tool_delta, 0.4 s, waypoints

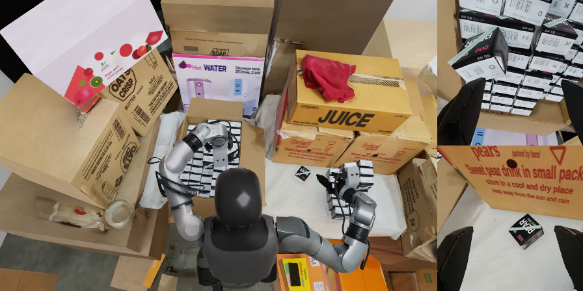R 378 906 360, -38 47 80, 91 35 22, 68. L -15 890 464, -2 99 17, -100 0 -8, 66. Camera 1077, -2 88 47, 100 2 0

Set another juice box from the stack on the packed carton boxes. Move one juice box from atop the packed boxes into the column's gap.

R494653420447496485501 L502451499492500456501
